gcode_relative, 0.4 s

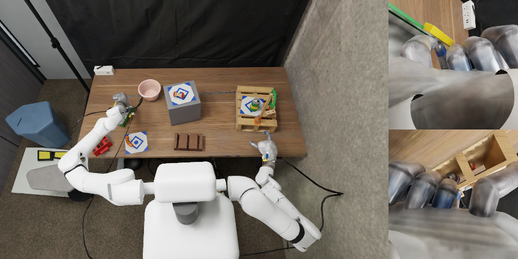R 387 -424 90, 72 44 -53, -45 88 12, 95, tips -57 -118 216, -67 -232 217, -19 -163 137, 1 -167 131, 22 -172 125. L 643 426 138, 32 75 -58, 92 -40 0, 0, tips -34 156 208, -37 179 212, -11 152 136, 10 155 132, 31 158 127. Camera -188 -30 1350, 46 -1 -89, -4 -100 -1

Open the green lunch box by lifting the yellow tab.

T2 G91 G1 X19.1 Y44.5 Z14.2 A-0.1 B-0.1 C-0.1 S0.0
